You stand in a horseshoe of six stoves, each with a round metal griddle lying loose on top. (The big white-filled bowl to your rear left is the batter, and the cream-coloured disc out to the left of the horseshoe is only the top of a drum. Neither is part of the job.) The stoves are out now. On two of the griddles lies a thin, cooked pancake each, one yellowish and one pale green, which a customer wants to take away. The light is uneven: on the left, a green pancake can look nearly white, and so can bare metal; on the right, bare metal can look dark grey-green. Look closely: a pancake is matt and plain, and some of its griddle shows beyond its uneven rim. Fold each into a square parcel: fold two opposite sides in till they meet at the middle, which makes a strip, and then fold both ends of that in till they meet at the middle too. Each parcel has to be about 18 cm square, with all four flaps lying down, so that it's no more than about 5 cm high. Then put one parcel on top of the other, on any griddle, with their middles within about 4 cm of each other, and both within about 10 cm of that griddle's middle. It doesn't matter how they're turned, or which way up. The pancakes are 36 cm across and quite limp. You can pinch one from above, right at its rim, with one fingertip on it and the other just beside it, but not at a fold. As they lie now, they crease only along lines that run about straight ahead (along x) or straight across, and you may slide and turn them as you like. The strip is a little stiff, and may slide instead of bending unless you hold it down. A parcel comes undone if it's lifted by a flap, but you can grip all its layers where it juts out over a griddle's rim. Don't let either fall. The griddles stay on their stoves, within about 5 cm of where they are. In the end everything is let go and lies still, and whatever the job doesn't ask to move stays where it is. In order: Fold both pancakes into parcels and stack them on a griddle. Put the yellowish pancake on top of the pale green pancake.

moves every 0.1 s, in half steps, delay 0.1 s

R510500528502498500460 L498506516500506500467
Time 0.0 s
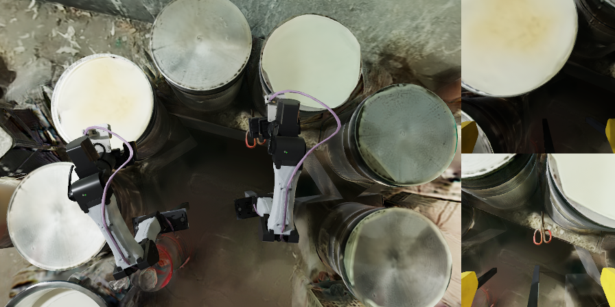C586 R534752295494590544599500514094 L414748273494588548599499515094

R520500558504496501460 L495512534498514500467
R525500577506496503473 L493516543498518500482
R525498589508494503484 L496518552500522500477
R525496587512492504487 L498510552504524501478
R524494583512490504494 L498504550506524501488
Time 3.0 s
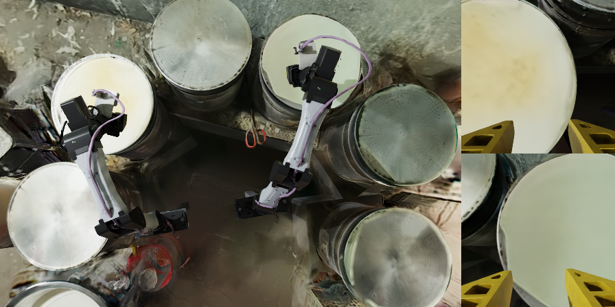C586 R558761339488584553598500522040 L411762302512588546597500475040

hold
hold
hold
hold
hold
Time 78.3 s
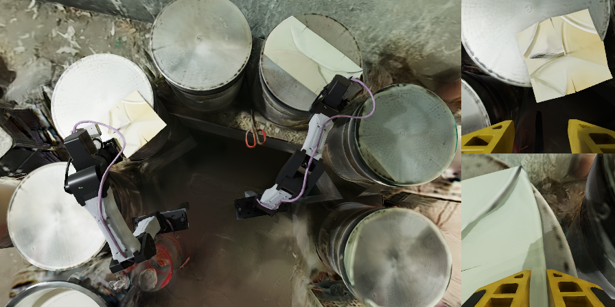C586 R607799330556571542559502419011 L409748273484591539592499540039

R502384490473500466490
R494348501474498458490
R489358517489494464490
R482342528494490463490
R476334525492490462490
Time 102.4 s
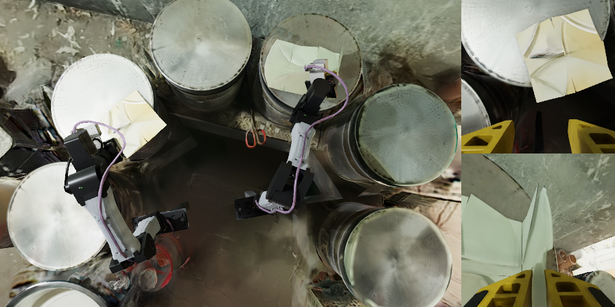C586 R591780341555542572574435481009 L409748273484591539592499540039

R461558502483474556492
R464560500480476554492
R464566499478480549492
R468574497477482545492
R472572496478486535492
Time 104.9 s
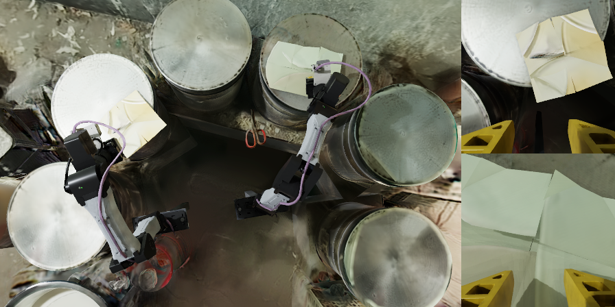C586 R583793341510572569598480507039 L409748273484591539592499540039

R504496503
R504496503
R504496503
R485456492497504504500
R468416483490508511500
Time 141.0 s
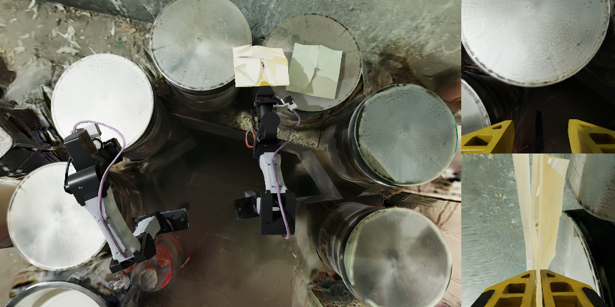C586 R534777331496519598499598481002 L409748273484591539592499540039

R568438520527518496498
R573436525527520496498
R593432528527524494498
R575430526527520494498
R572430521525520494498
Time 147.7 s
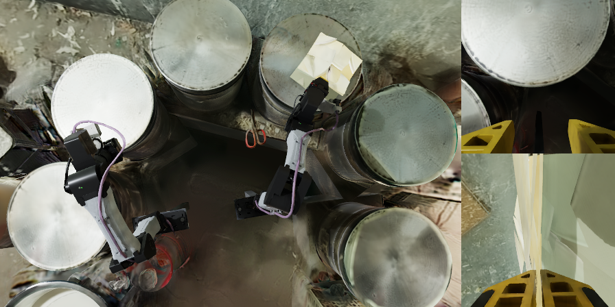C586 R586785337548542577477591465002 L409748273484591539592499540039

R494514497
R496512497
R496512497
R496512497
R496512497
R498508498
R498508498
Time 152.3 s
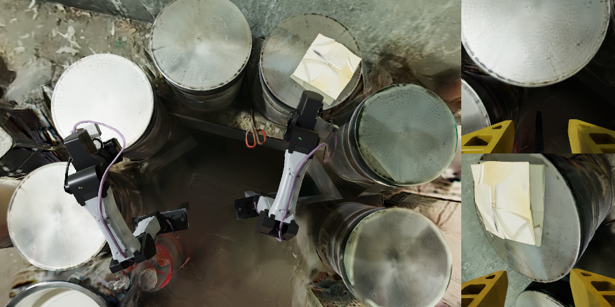C586 R566760307531581551458559431047 L409748273484591539592499540039

R509482522513500496500
R504490515508500499500
R502494510
R501500504
hold
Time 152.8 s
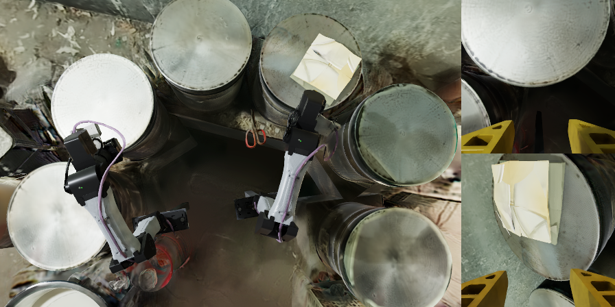C586 R567756310533576556460565436047 L409748273484591539592499540039

R500504500
R498506500
R498506500
R498506500
R498506500
R498506500
R496506499
R496506499
R498504500
R498504500
R498504500
hold
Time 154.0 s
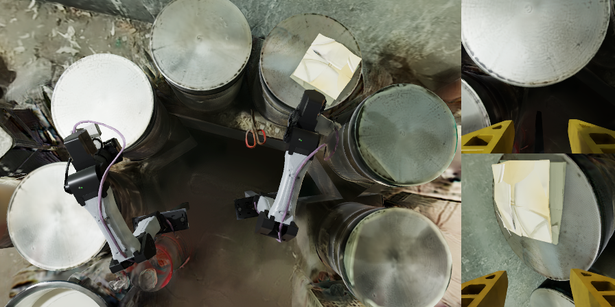C586 R567757310533576556459565436047 L409748273484591539592499540039

hold
hold
hold
hold
hold
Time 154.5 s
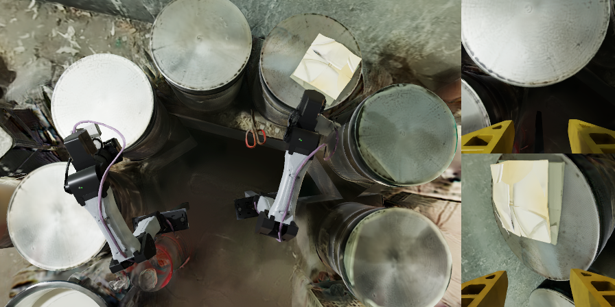C586 R567757310533576556459565436047 L409748273484591539592499540039

hold
hold
hold
hold
hold
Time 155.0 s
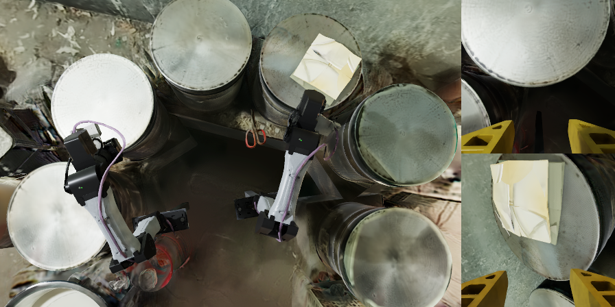C586 R567757310533576556459565436047 L409748273484591539592499540039

done
